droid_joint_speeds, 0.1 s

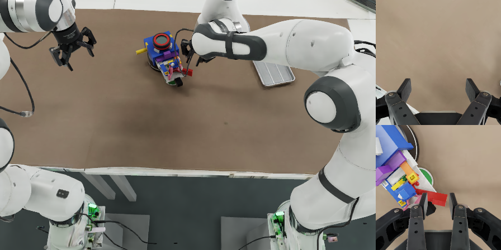R joints 9 20 25 -105 2 134 43, 546 -7 122, 5 24 -97, -18 -95 -24, 37. L joints -15 -16 9 -127 -2 107 -49, 444 376 223, -10 -7 -99, 73 -69 -2, 84. Camera -181 9 1031, 44 0 -90, 3 -100 2

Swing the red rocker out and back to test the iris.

[0.01, -0.01, -0.01, -0.01, 0.01, 0.00, 0.00, 0.58, 0.08, -0.19, 0.03, -0.15, 0.04, -0.01, 0.00, 0.05]
